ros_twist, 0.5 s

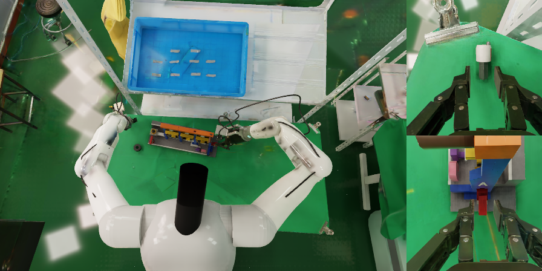R 396 -133 105, 9 49 -87, 98 -20 -1, 25. L 537 375 24, 35 14 -93, 33 -94 -1, 31. Camera 40 -42 1347, 30 -1 -95, -1 -100 1

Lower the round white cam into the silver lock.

right_twist: {linear: {x: 0.000, y: 0.000, z: 0.000}, angular: {x: 0.00, y: 0.00, z: 0.00}}
right_gripper: {position: 0.025}
left_twist: {linear: {x: 0.000, y: 0.000, z: -0.012}, angular: {x: 0.00, y: 0.00, z: 0.00}}
left_gripper: {position: 0.031}
